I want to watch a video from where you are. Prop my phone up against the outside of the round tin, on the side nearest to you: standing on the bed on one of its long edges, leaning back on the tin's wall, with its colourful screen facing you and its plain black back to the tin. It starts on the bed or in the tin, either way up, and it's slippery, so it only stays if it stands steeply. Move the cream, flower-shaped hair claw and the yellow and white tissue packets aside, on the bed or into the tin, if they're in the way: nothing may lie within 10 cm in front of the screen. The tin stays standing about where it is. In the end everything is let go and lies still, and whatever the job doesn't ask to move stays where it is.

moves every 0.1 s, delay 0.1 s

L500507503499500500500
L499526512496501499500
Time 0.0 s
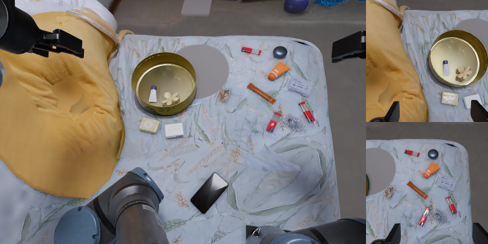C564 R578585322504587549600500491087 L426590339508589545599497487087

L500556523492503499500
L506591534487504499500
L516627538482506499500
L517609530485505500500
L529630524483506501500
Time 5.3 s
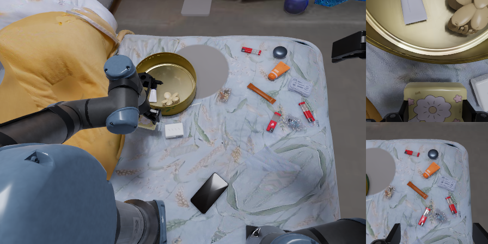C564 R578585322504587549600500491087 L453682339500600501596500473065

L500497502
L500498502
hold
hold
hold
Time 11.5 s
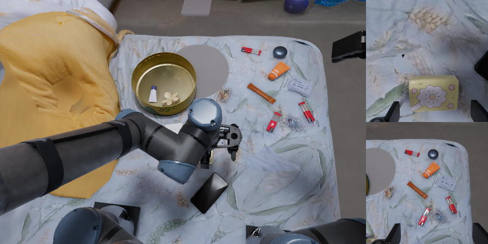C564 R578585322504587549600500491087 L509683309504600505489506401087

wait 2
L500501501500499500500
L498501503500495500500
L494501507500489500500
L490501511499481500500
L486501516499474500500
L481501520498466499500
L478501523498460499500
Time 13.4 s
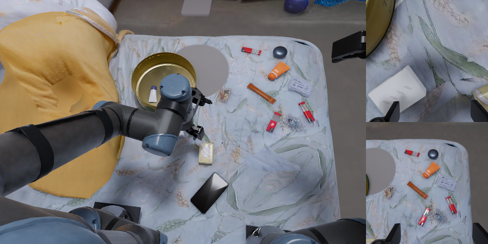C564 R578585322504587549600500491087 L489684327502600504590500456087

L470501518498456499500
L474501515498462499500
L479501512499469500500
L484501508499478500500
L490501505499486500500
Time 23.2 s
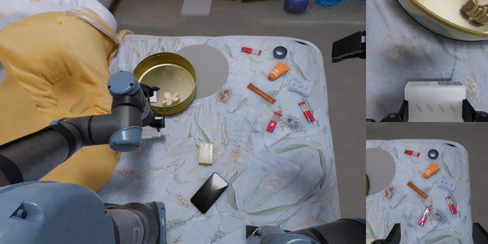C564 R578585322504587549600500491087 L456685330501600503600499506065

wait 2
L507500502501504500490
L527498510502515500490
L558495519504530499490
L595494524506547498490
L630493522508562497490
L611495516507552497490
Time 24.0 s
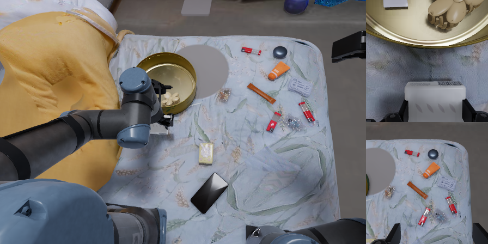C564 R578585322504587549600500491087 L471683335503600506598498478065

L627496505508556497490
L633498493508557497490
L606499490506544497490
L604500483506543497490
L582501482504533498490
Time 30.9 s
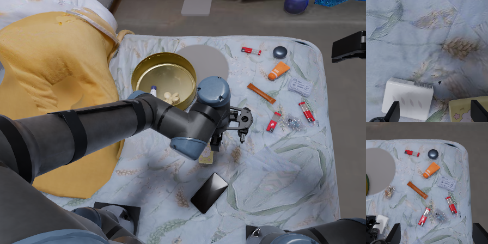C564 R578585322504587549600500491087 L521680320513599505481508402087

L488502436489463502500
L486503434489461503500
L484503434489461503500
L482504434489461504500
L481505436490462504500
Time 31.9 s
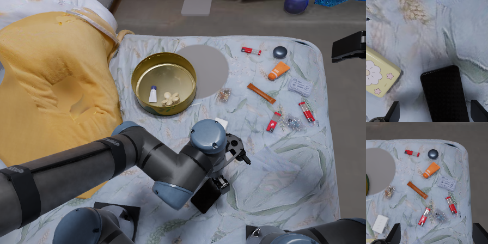C564 R578585322504587549600500491087 L512682282507599492557489419087

L487504469495480504500
L490503477497486503500
L494502485498491502500
L497501491499495501500
L498501495
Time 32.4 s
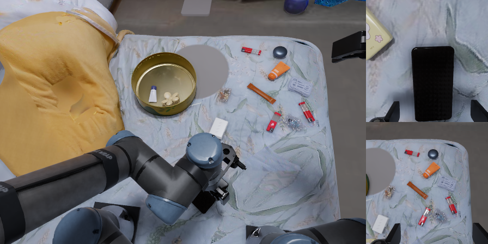C564 R578585322504587549600500491087 L508683274505599489571488430087

L499500498
hold
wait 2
L500506499502500500500
L501512499504500499500
L502518499506499499500
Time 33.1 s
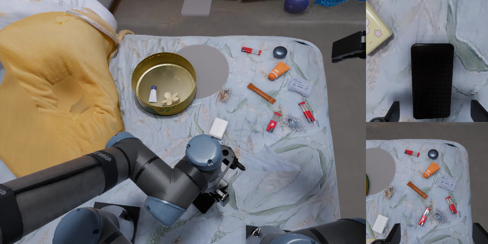C564 R578585322504587549600500491087 L508683274505599489571489431087

L502522499507499499500
L502524499508499499500
L502524499508499498500
L502525499509500498500
L502524499508500498500
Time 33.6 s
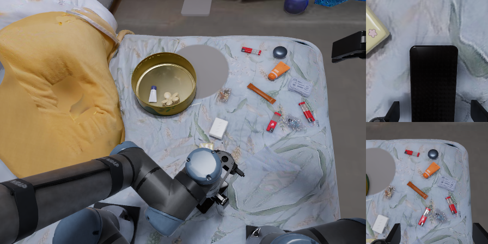C564 R578585322504587549600500491087 L509690273507600497572493431087

L502523499506500499500
L502521500504500499500
L501517500
L501513500
L500509500501500500460
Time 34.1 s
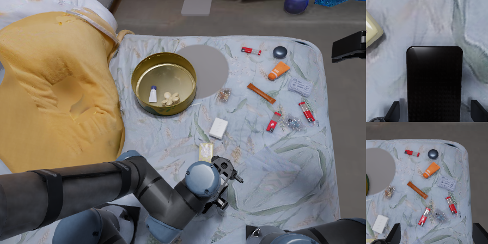C564 R578585322504587549600500491087 L510696273508600502572495431087

L500506500501500500460
L500503501501500500460
L500502501
L500501501500500500460
L500501500500500501460
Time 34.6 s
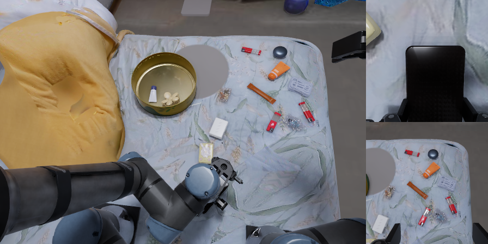C564 R578585322504587549600500491087 L510698273509600503572496431067

L499495500500500501460
L499489500500500501460
L499483500
L501478501
L501476501
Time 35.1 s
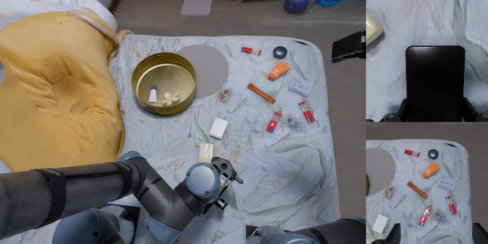C564 R578585322504587549600500491087 L509695273508600503572496431067

L501475501
L501477501
L501483501
L501489501
L500494501
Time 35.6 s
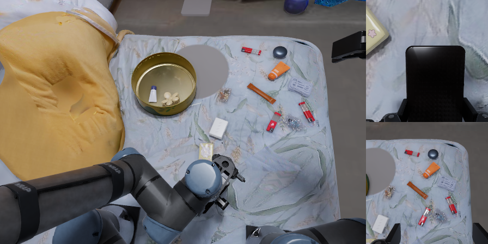C564 R578585322504587549600500491087 L509689273508600503572496431067

L500497501
L500498501
hold
hold
hold
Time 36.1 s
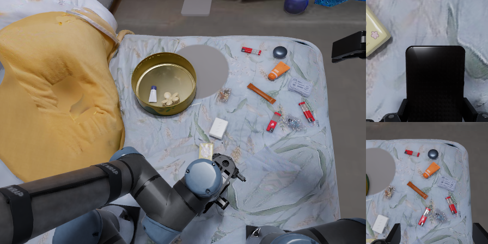C564 R578585322504587549600500491087 L509688273508600503572496431067

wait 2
L500501502
L500500507498501501490
L498498515497503502490
L497495524495504504490
L495492534492506505490
L491489543490508507490
L487485551487509507490
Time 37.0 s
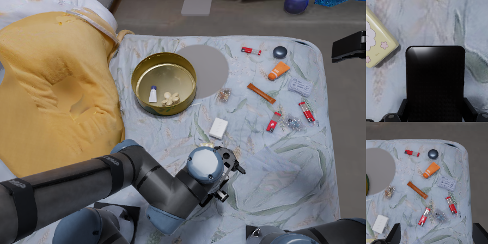C564 R578585322504587549600500491087 L509687279505600499570496429067

L481480557485510506490
L475474562482511505490
L469469565480512503490
L462463566477513500490
L456457566476513497490
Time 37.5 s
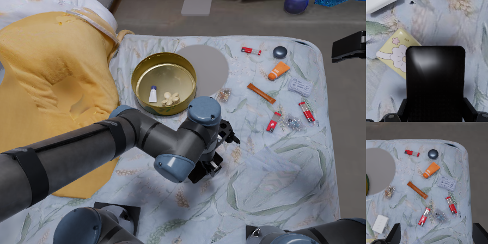C564 R578585322504587549600500491087 L503681296498599483562488423067

L450451564475512494490
L445446560475511491490
L442442555475510488490
L439439549476509485490
L439437543478508482490
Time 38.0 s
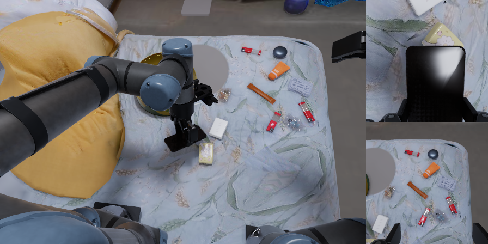C564 R578585322504587549600500491087 L486665317501590457549462422067

L440437536480507480490
L442438530482505479490
L446441525484504479490
L452445520487503481490
L459452515489502483490
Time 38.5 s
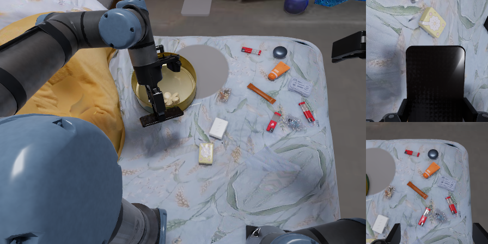C564 R578585322504587549600500491087 L470648326514580441536441428067

L467461511492501485490
L476471507494500489490
L485481504497500493490
L491489502498500496490
L496494500
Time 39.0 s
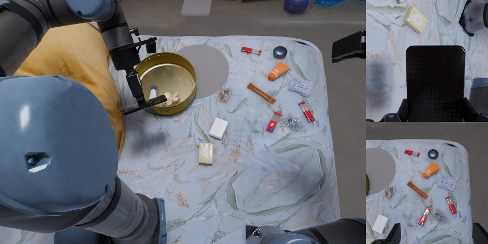C564 R578585322504587549600500491087 L461637329524572435526431432067

L498497500
hold
hold
hold
hold
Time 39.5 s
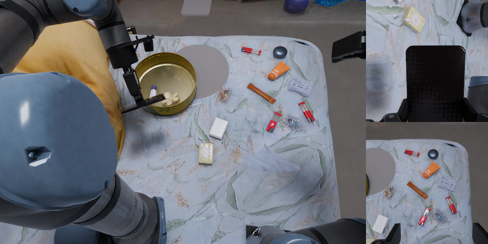C564 R578585322504587549600500491087 L460636330524572435525430433067

hold
R498501502500499500500
R492503508500496500500
R483507518501491500500
R471511529501485501500
R458517540502479501500
R446522549504473501500
R434527557505467501500
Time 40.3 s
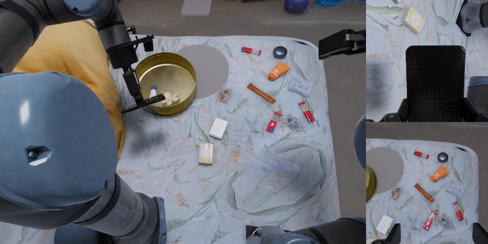C564 R571588329497586550600501504087 L460636330525571434525430433067

R423532561507461501500
R413536563509456501500
R404540561512452501500
R398544557515449501500
R393547550518447501500
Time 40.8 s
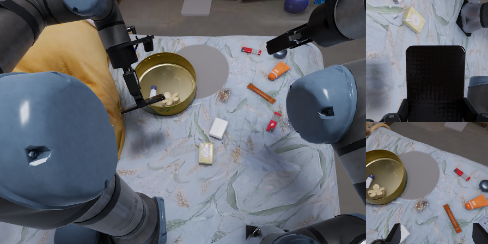C564 R549596346477582552591500541087 L460636330525571435525430433067

R391549541520445501500
R390550531523444501500
R392550519526444502500
R396550508528445503500
R401548496530446504500
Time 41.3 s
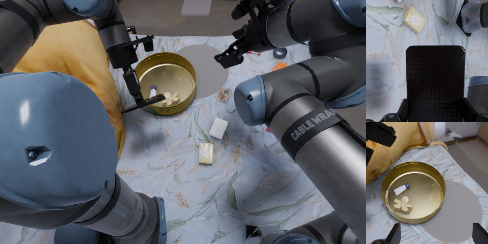C564 R516611358447571546555487583087 L460636330525571435525430433067

R408547485532448504500
R416544475533450505500
R425541467533453506500
R435538461532457506500
R444534458530461507500
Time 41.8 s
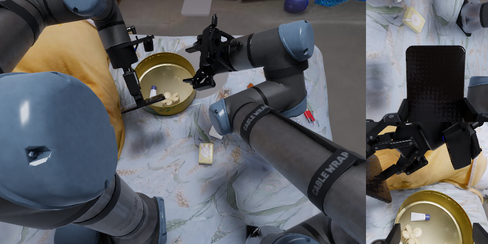C564 R489624354423555531507459591087 L460636330525571434525430433067

R453530456528465507500
R462526458525470507500
R470522462522475506500
R478517468518480505500
R485512476513486504500
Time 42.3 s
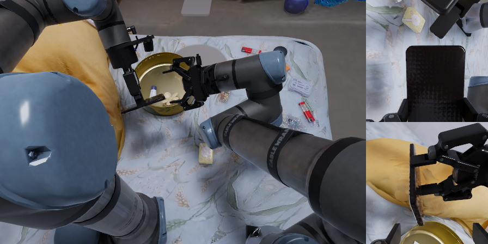C564 R474634341410542514480434572087 L460636330525571434525430433067

R491508484508491503500
R495505490505495502500
R497503494502497501500
R499502497
R499501498
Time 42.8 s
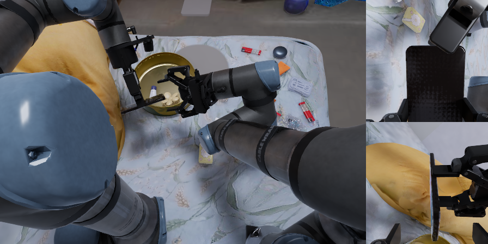C564 R472635337408539510477428566087 L460636330525571434525430433067

hold
hold
hold
hold
R500500500500500500460
R500499500500500500460
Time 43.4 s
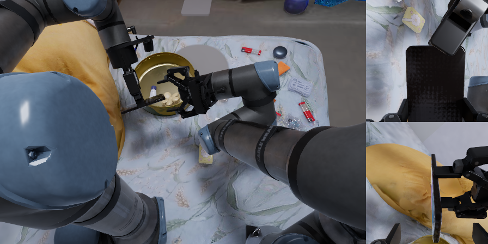C564 R472636337408539509476428566087 L460636330525571434525430433067

R500499500500500500460
hold
R500499500500500500460
R500499500500500500460
R500499501500500500460
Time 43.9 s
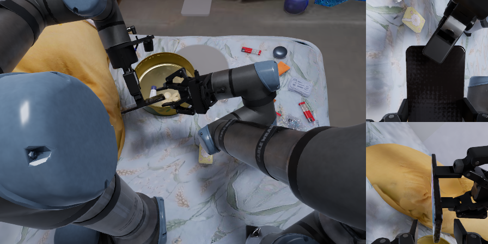C564 R472636337408539509476428566048 L460636330525571434525430433067

R500499501500500500460
R500499501500500500460
R500499501500500500469
R500500500500500500485
R500500500500500500491
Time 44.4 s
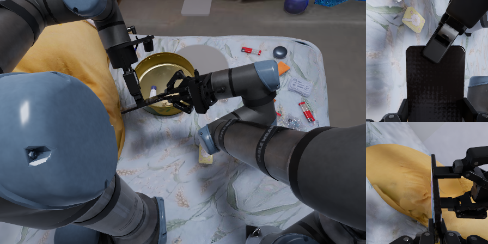C564 R472635337408539509476429566009 L460636330525571434525430433067

R500500500500500500491 L500500500500500500520
R500500500500500500491 L500500500500500500520
L500500500500500500520
L500500500500500500520
L500500500500500500519
